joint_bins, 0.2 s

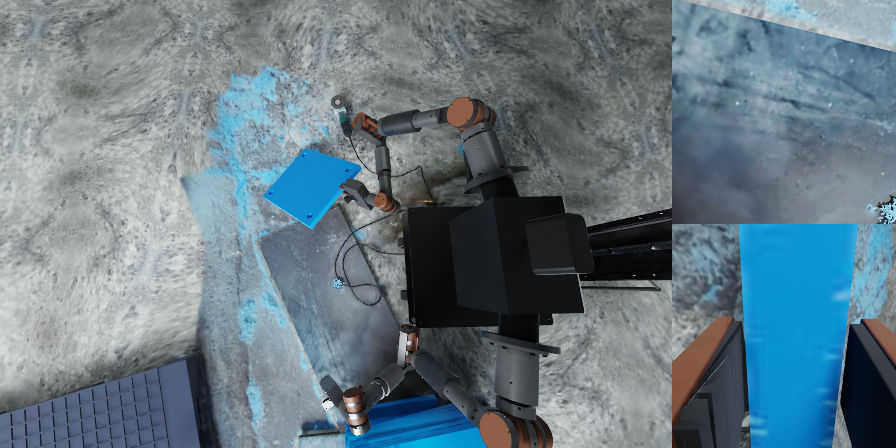R joints -53 66 16 -114 -5 125 20, 391 -353 297, 61 -48 -63, 48 -39 78, 26. L joints -115 -107 75 -120 23 121 -24, 467 440 360, 29 -1 -96, 58 -80 19, 72. Camera 444 62 1497, -1 -21 -98, -100 3 0

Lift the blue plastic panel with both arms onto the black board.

130 135 130 133 128 132 127 0 128 128 128 128 128 128 128 252
